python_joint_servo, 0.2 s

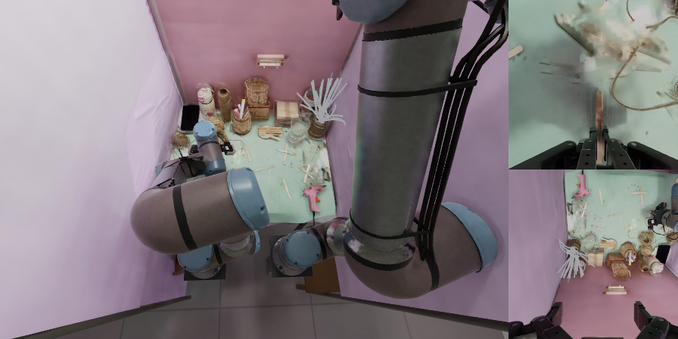R joints -73 -79 -46 -118 82 16, 384 -233 724, 48 0 -88, 1 100 1, 88. L joints -74 -90 -139 -41 90 117, 380 142 40, 0 0 -100, 98 -19 0, 9. Camera -91 3 999, 44 -4 -90, -3 -100 2
right.servo_j([-1.278, -1.371, -0.807, -2.057, 1.438, 0.286])
right.gripper.move(0.088)
left.servo_j([-1.289, -1.565, -2.424, -0.718, 1.579, 2.050])
left.gripper.move(0.009)

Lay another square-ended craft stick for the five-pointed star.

left.servo_j([-1.323, -1.520, -2.440, -0.749, 1.580, 1.877])
left.gripper.move(0.008)
